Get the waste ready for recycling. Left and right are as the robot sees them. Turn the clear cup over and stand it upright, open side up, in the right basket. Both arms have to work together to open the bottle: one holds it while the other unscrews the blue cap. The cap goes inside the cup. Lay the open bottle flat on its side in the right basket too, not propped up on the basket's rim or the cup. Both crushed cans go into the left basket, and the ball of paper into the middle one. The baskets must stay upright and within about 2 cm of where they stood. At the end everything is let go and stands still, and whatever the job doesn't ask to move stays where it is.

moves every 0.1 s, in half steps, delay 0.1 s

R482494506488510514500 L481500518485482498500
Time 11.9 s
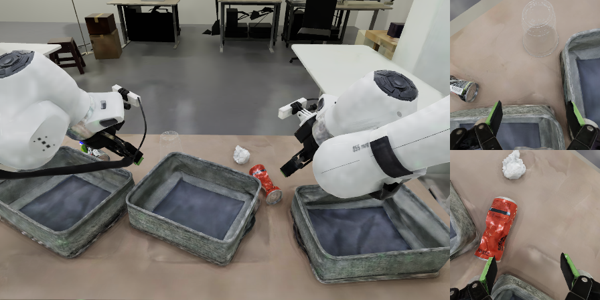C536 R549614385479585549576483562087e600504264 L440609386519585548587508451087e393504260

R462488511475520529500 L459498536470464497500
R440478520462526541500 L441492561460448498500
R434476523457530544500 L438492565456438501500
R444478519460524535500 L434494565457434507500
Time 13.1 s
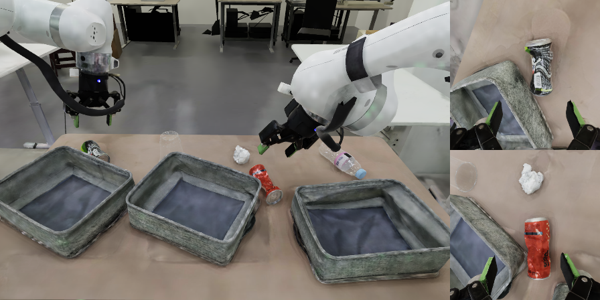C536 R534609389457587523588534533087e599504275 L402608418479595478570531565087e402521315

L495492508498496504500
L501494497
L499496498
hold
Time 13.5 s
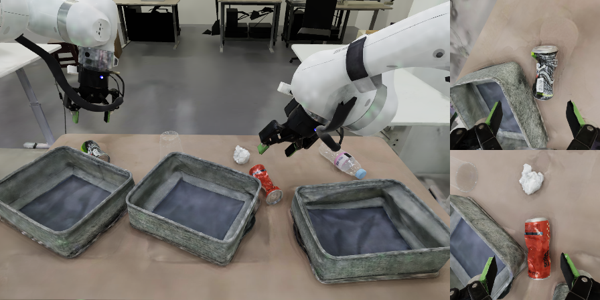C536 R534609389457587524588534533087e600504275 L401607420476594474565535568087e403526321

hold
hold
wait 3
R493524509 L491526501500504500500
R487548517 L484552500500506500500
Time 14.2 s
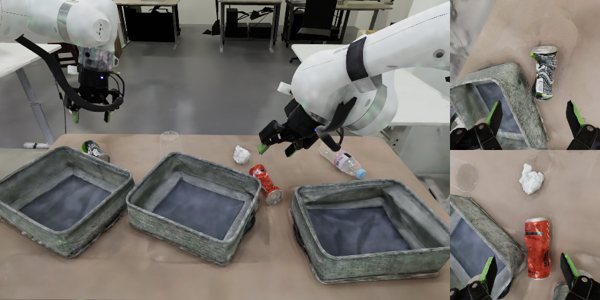C536 R534609389457587523588534533087e599505276 L401607420476594475566535567087e403526321

R478578529500502500500 L478584502500508500500
R474586534 L476594503500510500500
R478574525 L483582499501506502500
R483560515 L490566494
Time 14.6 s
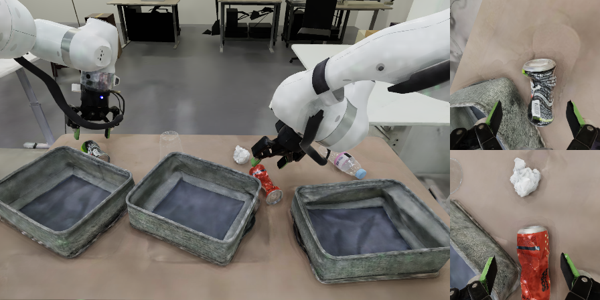C536 R531624394458588523588534532087e591507286 L396624420475594476569535563087e403527322

R485544509 L494546494
R487540510 L492542495
R492524510500502500460 L496524498502500499460
R496508505500502500460 L499508498502500499460
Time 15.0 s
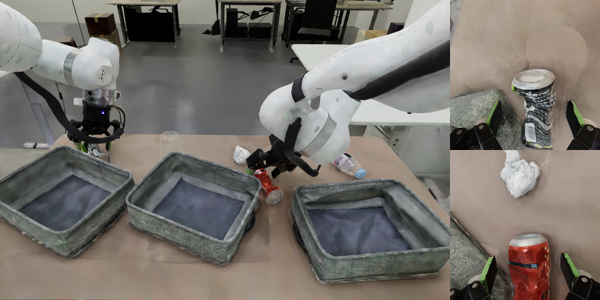C536 R528634395458587524588534532085e585510292 L395634419474594476569535563086e402529324

R498496501501500502460 L500494500500500500460
R500498500501500502460 L501498497500500500460
R500502500500500500460 L501502497500500500460
R499500498500500500460 L500502500500500500460
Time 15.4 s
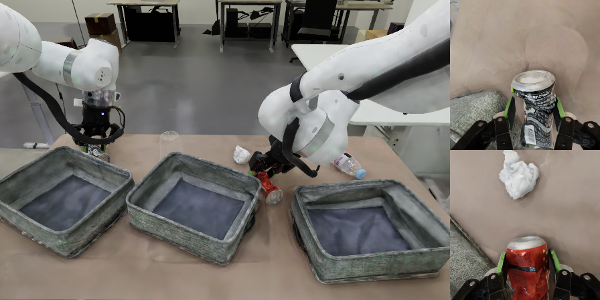C536 R528634396457587524588534532057e584510293 L395634419475594477570535563050e402528324

R499502498500500500460 L499500498500500500460
R500502500500500500460 L500500500500500500460
L500500500500500500460
L500500500500500500460
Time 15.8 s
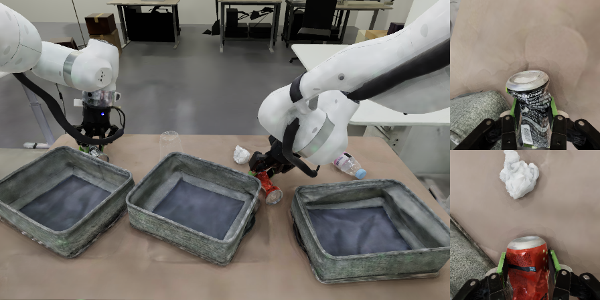C536 R528634395458587524588534532056e584510293 L395634419475594477570534563040e402528323

L500472500
R500500500 L500444500
L501398497
L500376496
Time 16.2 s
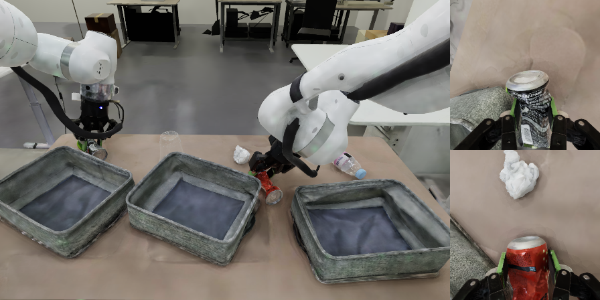C536 R528634395458587524588534532056e584510293 L395626420475594477570534563040e402526322

L500394496499526494490
L501426495500552488490
L496466465503570486490
L489480439503580486490
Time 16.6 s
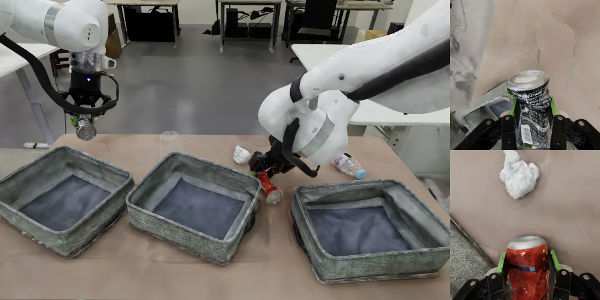C536 R528634395457587524588534532056e584510293 L395606419475595484586530542040e401519312

L482490399504578491490
L480496384505574492490
L483508382505576497490
L481512390506580499490
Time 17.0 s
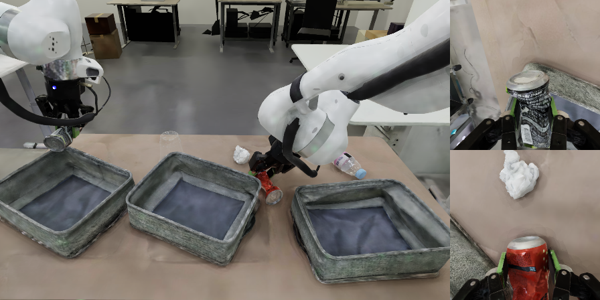C536 R528634395457587524588534532056e584510293 L392604399477597500596523486040e397507286

L486530410507574503490
L489544427507568503490
R500472500 L494580459504538502490
R500444500 L496606481502508499490
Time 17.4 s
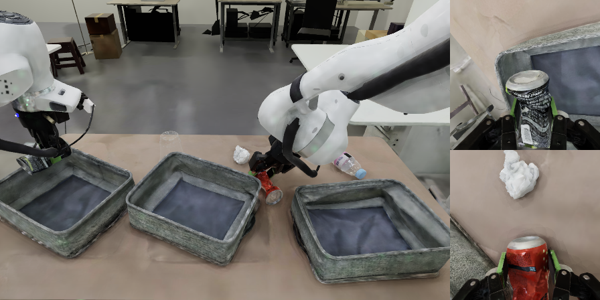C536 R528633396458587524588534532056e585510292 L389611382479597515577526442040e394504263

R501396497505484497490 L497594502
R504376495509470492490 L500566507
R483370491513462490490 L497536502
R462378488516456488490 L499538498
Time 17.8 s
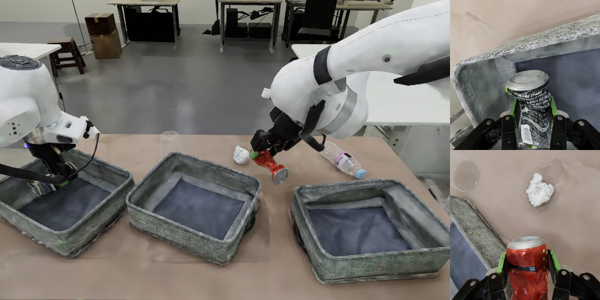C536 R527612395457587523583528548056e592506283 L389627381480597516576526440040e394504270

R416422476516456488490 L500526500
R387456467514458489490 L501508502
R366490463514462492490 L498494501501498502523
R368500469514464492490 L498498497500498500523
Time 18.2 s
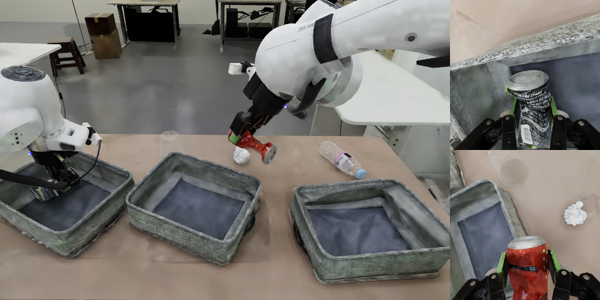C536 R509596389457588519564515575056e593505279 L389632381480597516576526440040e395504273

R372502469514464492490 L499500498500500500523
R371500467513464495490 L499500498500500500516
R368498467513464495490 L501472502500500500506
R368500467513464495490 L503444505
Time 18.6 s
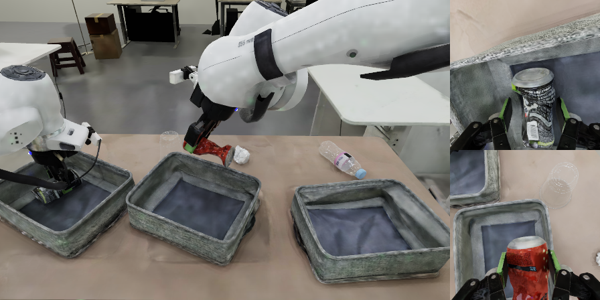C536 R481596381457589517541503591056e583508284 L389631381479597516576526441063e395504272

R367500468515466494490 L510402529510480489500
R368500467513464495490 L515386549518464480500
R371500467512464493490 L514380559519462477500
R368498467512464493490 L513382553516464479500
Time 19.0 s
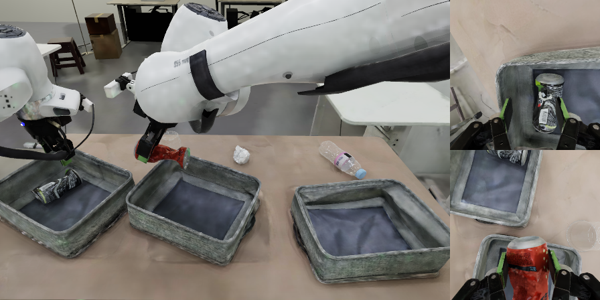C536 R454597373457589514514491599056e571513290 L391610389485596523587524457062e394504265

R367498468515464494490 L516376551514466480500
R365500464513464495490 L514374547513468478500
R367506468513464495490 L515378545512468477500
R368510469513462495490 L512384544513468476500
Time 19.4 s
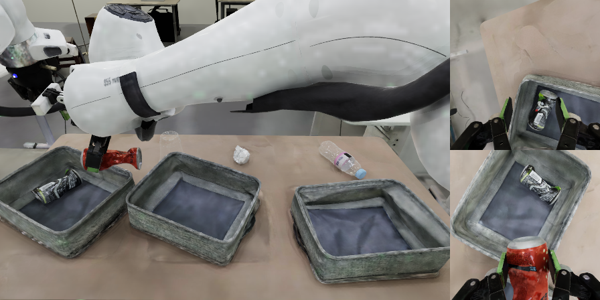C536 R423597364457590511483480596056e554527297 L394580401495594533599510487062e393504262

R391552474511470496490 L511412533509476480500
R413588479508478498490 L507438524505484485500
R456614493504490500490 L504478511500490493500
R483612499 L500494504
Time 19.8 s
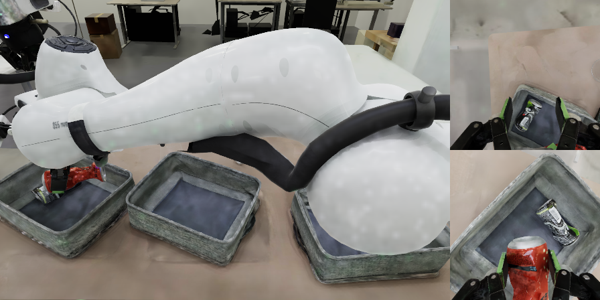C536 R406611359457590509467475591056e541541301 L395566407500593537600500500062e393504263

R504582502 L501506497
R502558499
R498540497
R496542498
